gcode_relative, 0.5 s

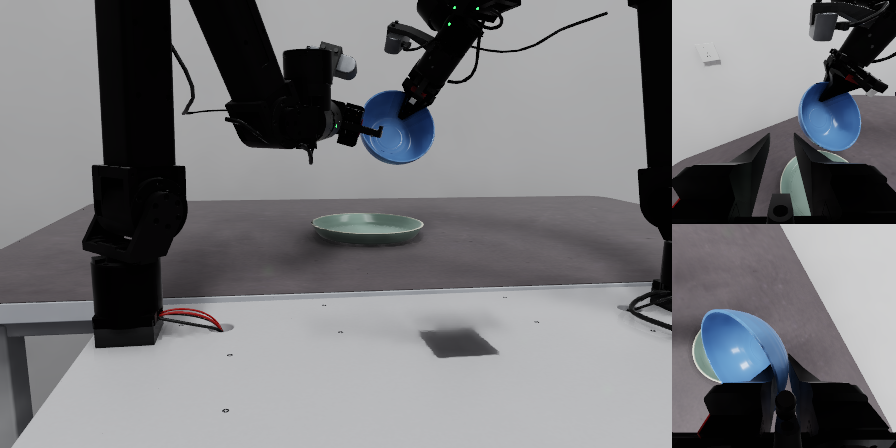R 433 -89 220, 60 34 -73, 77 -48 41, 9. L 348 53 208, 94 -34 5, -32 -91 -25, 32. Camera -495 183 196, 97 -15 -19, -16 -99 1

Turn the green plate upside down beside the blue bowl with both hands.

T1 G91 G1 X-24.6 Y-35.7 Z0.5 A-10.1 B-15.6 C9.1 S0.0
T2 G91 G1 X-4.3 Y9.1 Z-19.3 A-9.4 B17.8 C2.3 S32.3
